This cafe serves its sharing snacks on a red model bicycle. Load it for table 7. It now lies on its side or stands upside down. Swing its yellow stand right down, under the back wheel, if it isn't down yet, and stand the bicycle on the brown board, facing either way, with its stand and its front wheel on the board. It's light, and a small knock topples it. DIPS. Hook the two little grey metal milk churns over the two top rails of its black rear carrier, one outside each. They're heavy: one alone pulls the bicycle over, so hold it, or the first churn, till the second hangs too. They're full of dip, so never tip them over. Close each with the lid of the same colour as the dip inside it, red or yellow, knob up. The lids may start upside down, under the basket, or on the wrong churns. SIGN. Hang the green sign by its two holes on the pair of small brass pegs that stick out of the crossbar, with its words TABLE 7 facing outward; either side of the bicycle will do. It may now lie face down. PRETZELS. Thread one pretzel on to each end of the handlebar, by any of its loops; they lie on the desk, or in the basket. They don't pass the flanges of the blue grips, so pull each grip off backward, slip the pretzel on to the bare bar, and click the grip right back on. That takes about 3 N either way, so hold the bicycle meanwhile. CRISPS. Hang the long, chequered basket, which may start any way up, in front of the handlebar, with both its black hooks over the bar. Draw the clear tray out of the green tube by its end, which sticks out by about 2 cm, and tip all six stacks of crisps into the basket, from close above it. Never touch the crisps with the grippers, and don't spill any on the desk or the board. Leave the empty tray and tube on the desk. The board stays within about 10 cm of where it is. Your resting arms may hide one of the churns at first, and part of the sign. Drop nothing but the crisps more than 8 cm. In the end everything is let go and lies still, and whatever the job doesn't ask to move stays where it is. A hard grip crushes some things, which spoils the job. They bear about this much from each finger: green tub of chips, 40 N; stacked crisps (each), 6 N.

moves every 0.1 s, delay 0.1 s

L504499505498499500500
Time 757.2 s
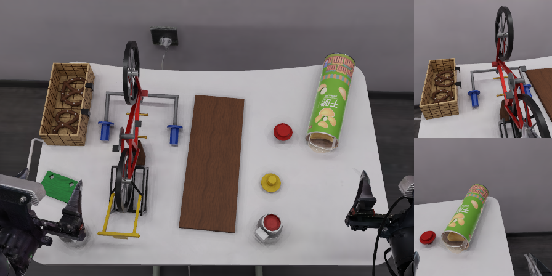C565 R575670310503525597600507495088 L439667310521526594598499479088

L508499510496498501500
L516490523493496501482
L523483535491493500482
L530481545488491500473
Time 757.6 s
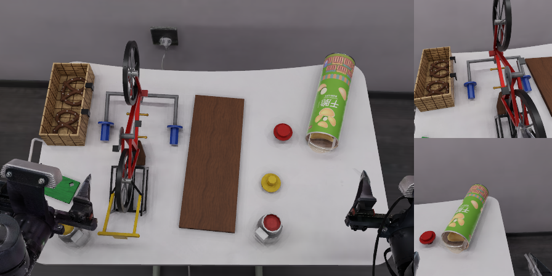C565 R575670310503525597600507495088 L444669315519539590598500480076

L533483548486490500481
L530489543485491501478
L525494535485492502486
L518498526487493503485
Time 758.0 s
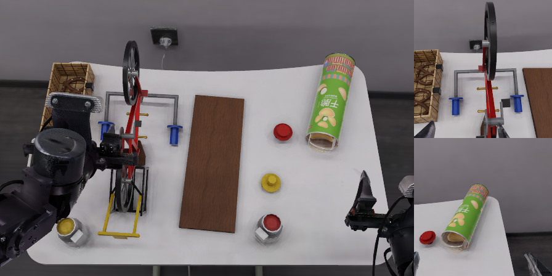C565 R575670310503525597600507495088 L457664333510556582599498489045

L514499520489495502491
L508500513492496502493
L505499507495497501500
L501500502497498501500
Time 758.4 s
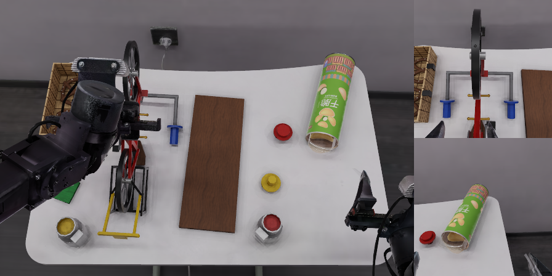C565 R575670310503525597600507495088 L462663341505567574600499495032

hold
hold
L499498501
L499498501
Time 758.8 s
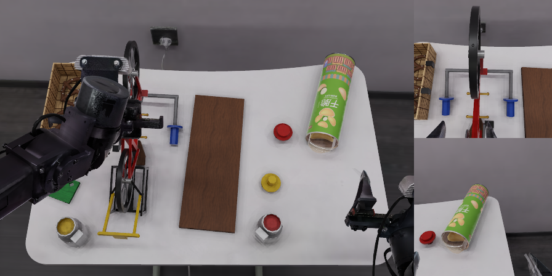C565 R575670310503525597600507495088 L463664341504568573600499495031

hold
hold
hold
hold
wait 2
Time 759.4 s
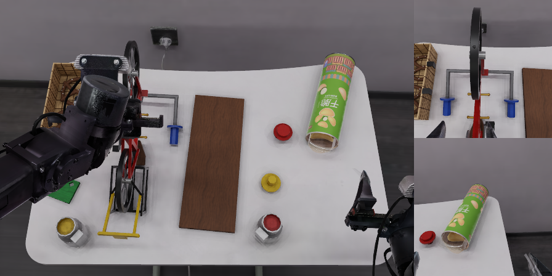C565 R575670310503525597600507495088 L463663341503568573600500496031

hold
L500504505
L501508509
L502512515
L504513518
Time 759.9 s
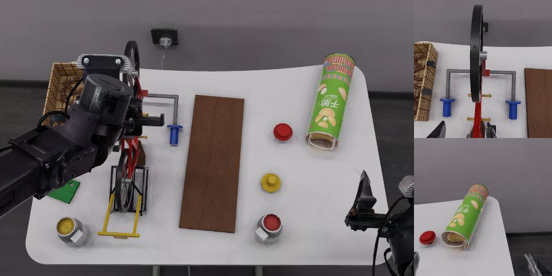C565 R575670310503525597600507495088 L462666343502569573600501497031

L505514519501502499500
L505514519501503499500
L504510516502503499500
L504506512
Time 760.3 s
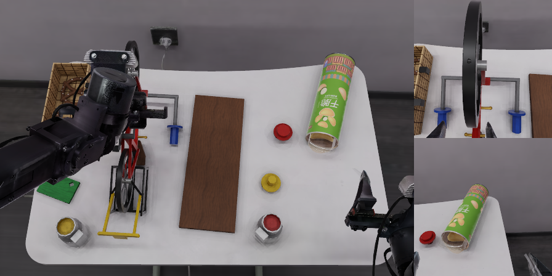C565 R575670310503525597600507495088 L463672349502569573600501497031

L504501507
L503499503
L502498501
L502499501
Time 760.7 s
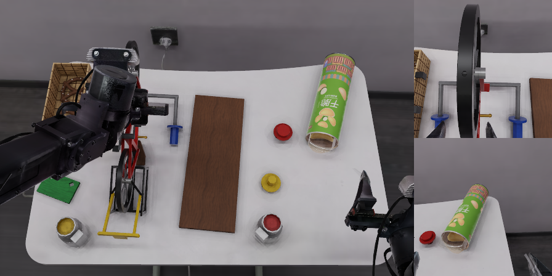C565 R575670310503525597600507495088 L463673351503568573600501496031

hold
L502499501
hold
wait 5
L500500500500500500469
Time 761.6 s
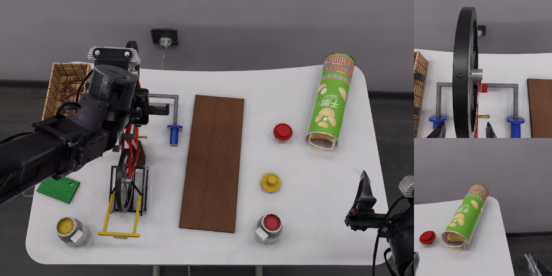C565 R575670310503525597600507495088 L464673352504568574600500495031

L500500500500500500469
L499500500499500500484
L499500500500500500493
L500500499500500500493
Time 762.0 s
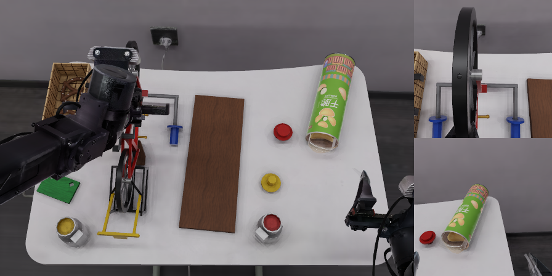C565 R575670310503525597600507495088 L464673352504568573600500495008

L500500500500500500493
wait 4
L499492499
L500484499
L509475501498502492493
L518466506497503483493
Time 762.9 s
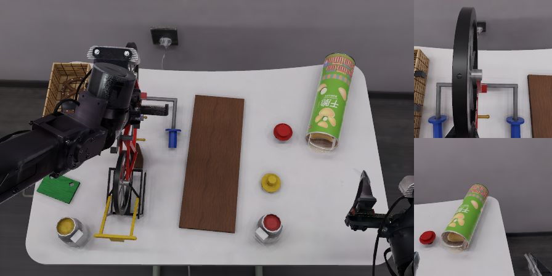C565 R575670310503525597600507495088 L464672351505570571600500494008

R497498504498498504500 L533471510494506470493
R493495509495495509500 L542480510491509462493
R485483519493490519488 L547487509489511459493
R479472527492487526488 L550486509489511457493
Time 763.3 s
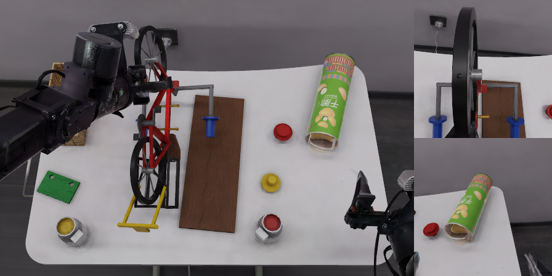C565 R573672311497534594599514498085 L475665354534570563593465488008

R475470531490484531485 L551480510490511456493
R474473530489483532490 L551476511490511455493
R473475529487483532486 L551474510490512455493
R473476528486483532490 L550474508490513454493
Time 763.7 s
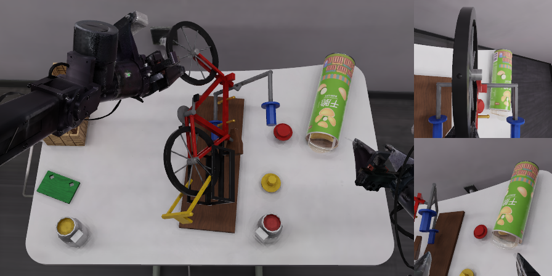C565 R565664323466543584586551509066 L491664359572551548562422489008

R474477527485483533486 L548472507490513454493
R474478526484483533491 L546470506491513455493
R474477525484483532487 L541469504492512460493
R475476524485483531490 L534470501493511465493
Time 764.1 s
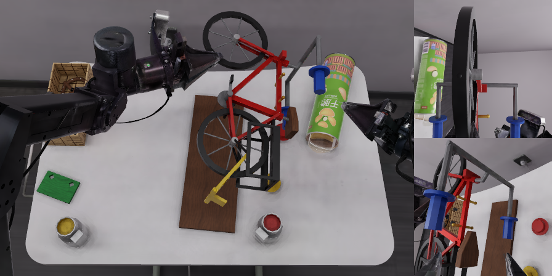C565 R556657334434538565556583509049 L508662363593511534513401497008

R479479519487486527489 L522474500496508475493
R482480516489488523494 L513479500498505482493
R487484511493491516495 L505483500499502490493
R491487507496493511500 L501486500500500494493
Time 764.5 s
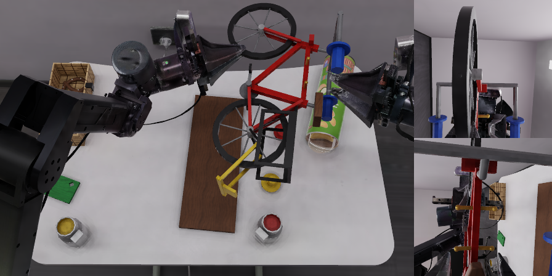C565 R550652342415523548526597499037 L517657364596487526486401504008

R495491503499496506500 L500488500501500497493
R497493501500498503500 L500489500501499497493
R498495500 L500490501
R499496500 L501490501
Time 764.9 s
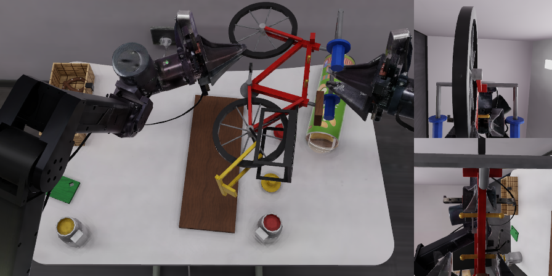C565 R548650344412519545519598496035 L517657364596486525484401504008

R499496500 L500490501
R499496499 L500490501
R499496500 L500490501
R499496500 L500490501
R499496500 L500490501
R499496500 L500492501
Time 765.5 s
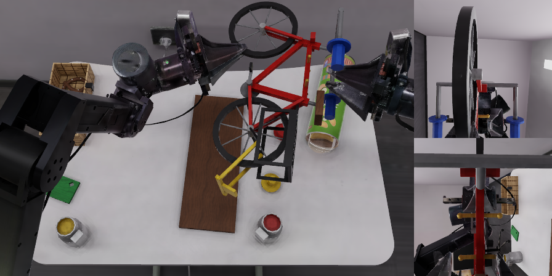C565 R548650344412518544518598496035 L517656364596485526483401504008

R499496500 L500494501
R499496500 L500495500
R499498500 L500496500
L500496500
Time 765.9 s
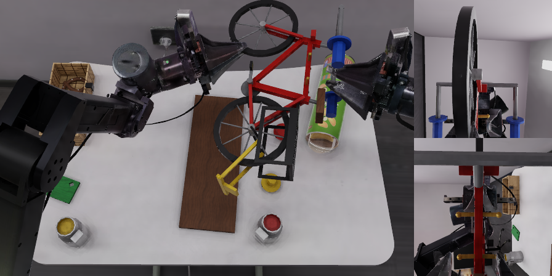C565 R548649344412518544518598497035 L517656364595484526483402504008

L500496501
L500496501
L500496501
L500496500
L500496500
L500497500
L499497500
L499497500
L499497500
L500497500
L500497500
R495501502 L499498500
R490503505 L500498500
R484506509 L500498500
R483509512500503500500 L500498500
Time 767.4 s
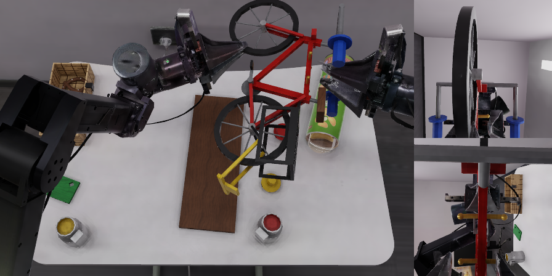C565 R545649345411517542518598498035 L517655364595484526482402504008

R486508510500503500500 L500498500
R491505509 L499498500
R497504505
R500503503
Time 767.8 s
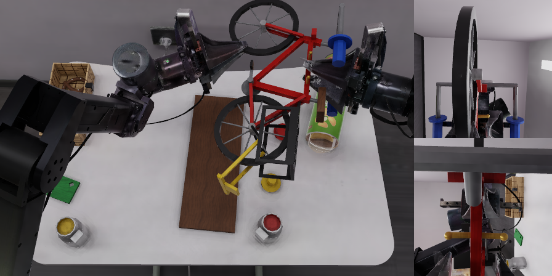C565 R539651347411516543517599498035 L517655364595484526482402503008

R502503502
R502503502
R501503502
R501503502
R502503502
R502503502
R501503502
R502503502
R502503502
R501503501
R501503502
R502503502
R502503501
R502503501
R501503502
R502503502
R502503501
R501503501
R501503501
R502502502
R502502502
R501503501
R501503501
R502503501
R502503502
R502503502
R502502501
R502502501
R501503501
R502503502
R502503502
R501503501
R501502501
R502503502
R502503502
R502503501
R502503501
R502502501
R501502501
R501503501
R502503502
R502502501
R502502501
R502503501
R501503501
R501502501
R502503502
R502503502
R502502501
R501502501
R501503501
R502503501
R502502502
R501502502
R502503501
R502503501499502499465
R502502502499502499465
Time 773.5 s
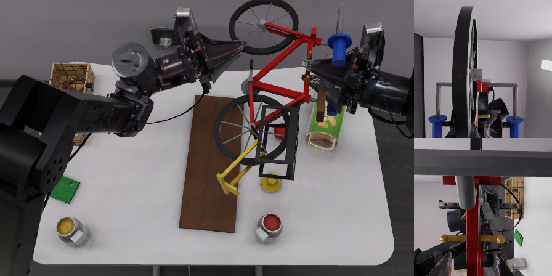C565 R539651348411516543517599498027 L517655364595483526482402503008

R502503502499502499481
R502503501499502499493
R502503501499502499493
R501503501499502499493
R501503501
R502503501
R502503501
R502503501
R502502501
R502503501
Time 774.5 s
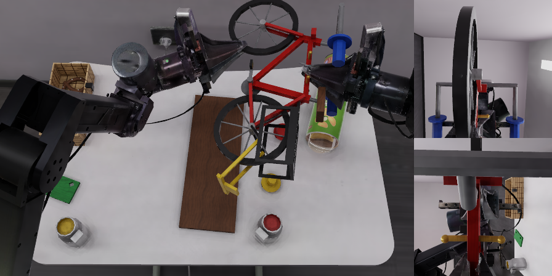C565 R539651348411516544517598498008 L517655364595483526482402503008

R501503502
R501503502
R502503501
R502502502
R502503502
R502503501
R502503501
R502503502
R501503502
R502503502
R502503502
R502502501
R502502501
R502503502
R502503502
R502502502
R501502502
R501503501
R502503502
R502503502 L500500500500500500539
R502502502 L500500500500500500539
R501502501 L501502500500501501529
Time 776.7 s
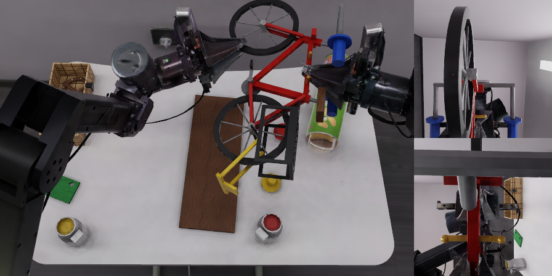C565 R539652348412517544518598497008 L517653364595482527481402502026

L501507499498501502510
R500498499 L501508499498501502500
R500497499 L501508499498501502500
R499497499 L501508499498501502500
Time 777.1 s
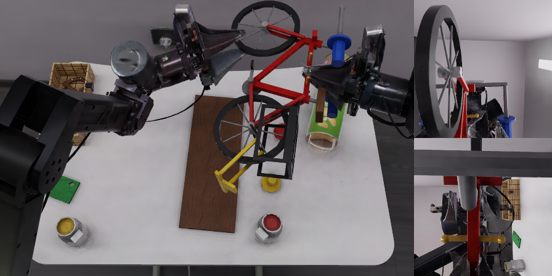C565 R540653348413518545518598495008 L517652364595481527480402501046

R499497500 L501508499498501502500
R500497500 L501508499498501502500
R499497499 L501508499
R499497499 L501507499
R500497500 L501506498
R500497500 L501504499
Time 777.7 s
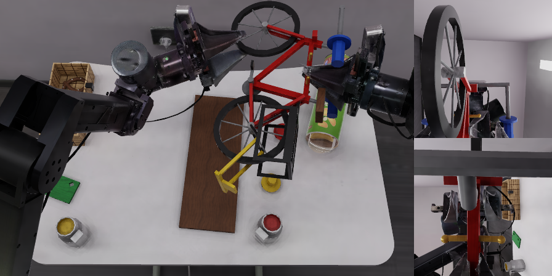C565 R540653348413519545518598495008 L517653364595483526481402503046

R499497499 L501503499
R499497499 L501503499
R499497500 L501503499
R499496500 L501503499
R500496500 L501503499
R500496500 L500503499
R499496499 L500502499
R499496500
R499496500
R500496500
R499496500
R499496500
R499496500
R500496500
R499496500
R499496499
R500496500
R500497500
R499496500
R499496500
R500496500 L494502499
R500496500 L488503497
R499497500 L478503494
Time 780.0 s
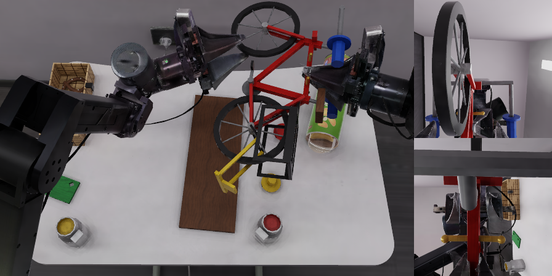C565 R540653348413519545518598495008 L516655363595484526483402504046

R499497500 L471500493
R505495497 L474502479509502502495
R510494494 L479505467515504506495
R498499491500497489493 L485510451524507511489
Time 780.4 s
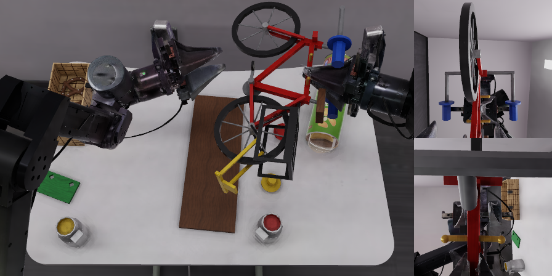C565 R541653348413519546519598495008 L506659358596486525486401501043

R483504489499494478493 L486513443530507514492
R468510490498493469493 L486516439533507516488
R463516491498494464493 L486518439533507516491
R462517492497494462493 L487520440533508516487
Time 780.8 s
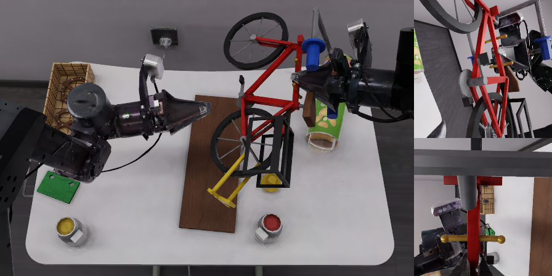C565 R533655345420545540547588495008 L501665335599499513503405469029

R463517494497494463493 L487522440532508516491
R465518494496495463493 L486522440532508516488
R466517494496496462493 L486523441531507517491
R468515495497496463493 L487522448528506515492
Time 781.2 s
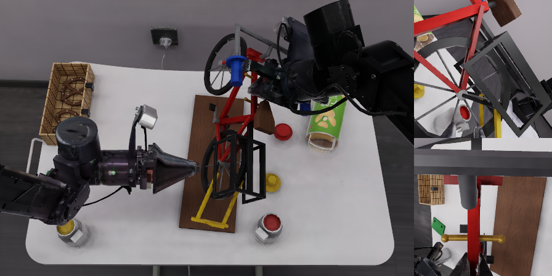C565 R517661343448579531583556498008 L496671311599516505516426434013

R471514495497497463493 L488521455525505514500
R479512495497498468493 L491517465520504511500
R485510494498499472493 L493513472516503509500
R494506496499500480493 L495509483511502507495
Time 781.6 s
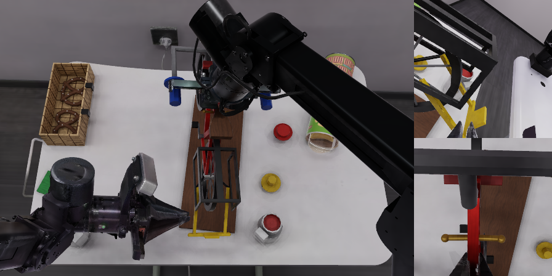C565 R502666342483595526598517505008 L492678294595531505520452415005

R501503499500502485493 L496507489507501505495
R505499499500502492493 L498505495503500502500
R507498501501502495493 L499503498
R507497501501501497493
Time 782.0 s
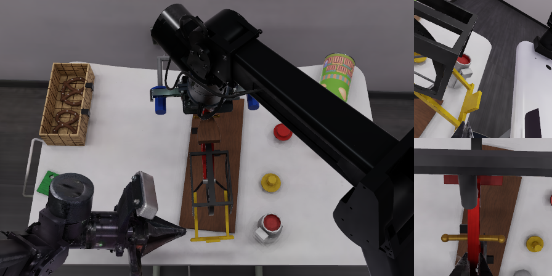C565 R500668341496597525600503506008 L491680289594535506521460411000

R506497501
R505498501
R505498501
R506498501
R506498501
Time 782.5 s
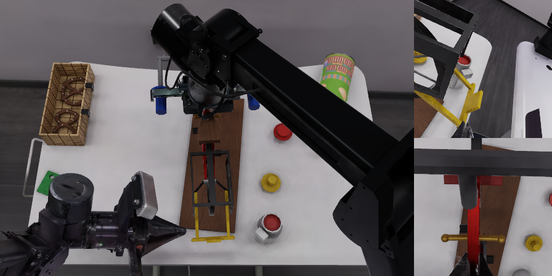C565 R500667341496597525600502506008 L491680290594535506521461411000

R505498501
R505498501
R506498501
R505498501
R505498501
R505497501
R505498501
R505498501
R505497501
R505498501
R505498501
R505497501
R505497501
R505498501
R506498501
R505498501
R505497501
R505497501
R505498501
R505497501
R505497501
R505497501
R505497501
R505497501
R505497501
R504498501
R503498501
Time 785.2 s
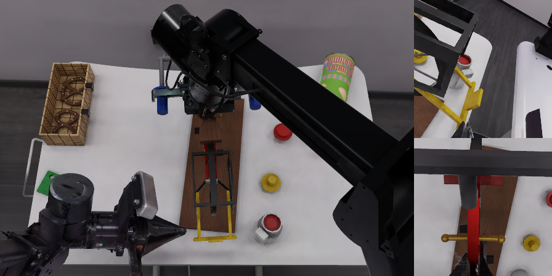C565 R501668341498597525600501505008 L491680290594535507521461411000

R502498501
R501498500
R501498500
R501498501
R501498500
R501498500
hold
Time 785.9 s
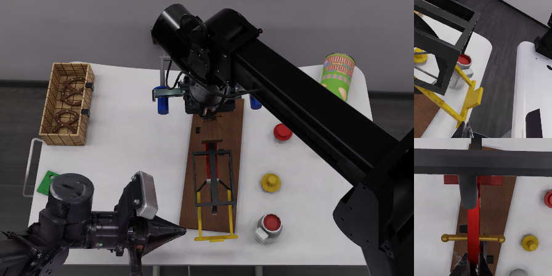C565 R501667341498597525600500505008 L491680290594535507521461411000

hold
L506503501
L511506501
L518508502500500499500
L522508504
L516512507
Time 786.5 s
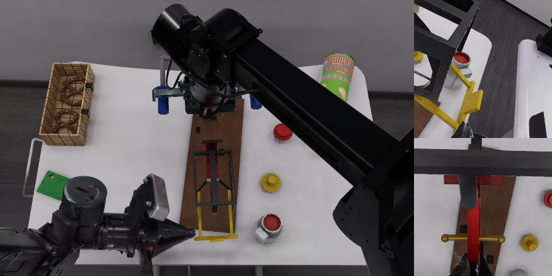C565 R501667341499597526600500505008 L495683289593536505520459411000

L509516510
L504518513
L502516515
L501513518
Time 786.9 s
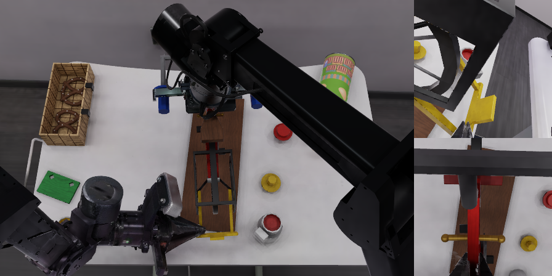C565 R501667341499597526600500505008 L499691293593535506521459412000

L500512519
L500509519
L499507519
L499505515
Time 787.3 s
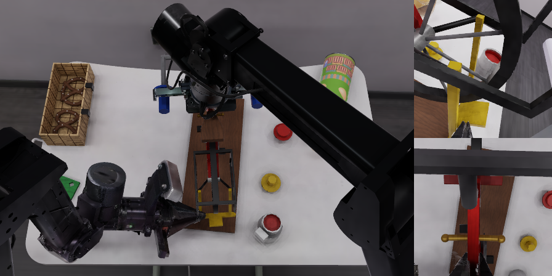C565 R502667341499597526600500505008 L499695301594534507521459411000

L499504510
L499502506
L499501505
L500501503
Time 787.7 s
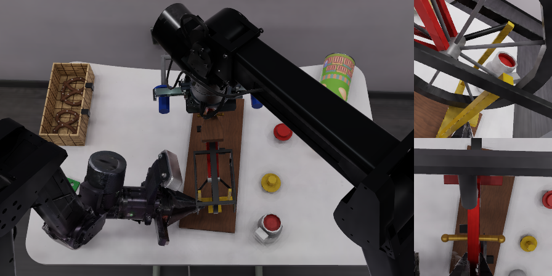C565 R501667341499597526600500505008 L498696305594534506521460411000

hold
hold
hold
L498499497
L498498493
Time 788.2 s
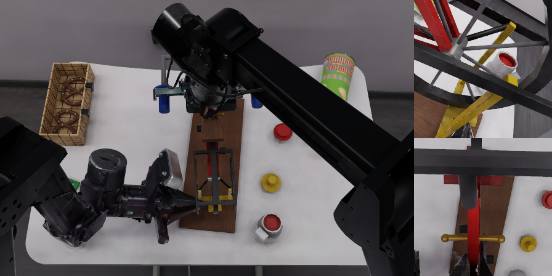C565 R501667341499597526600500505008 L498697306594534506520459411000

L490494493
R502500502 L483490495
R502506502 L479490494
R501511502 L480492492
